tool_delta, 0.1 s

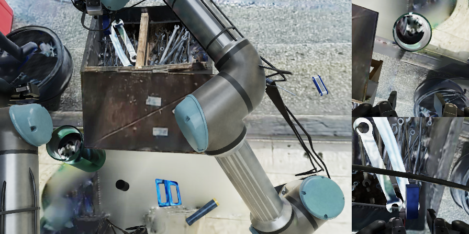R -340 735 667, -20 97 17, -98 -18 -12, 37. L -498 656 332, -8 94 33, -98 0 -21, 61. Camera 1064, -12 93 36, 99 13 0

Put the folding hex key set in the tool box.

R497502484500500500515 L500500500500500500501
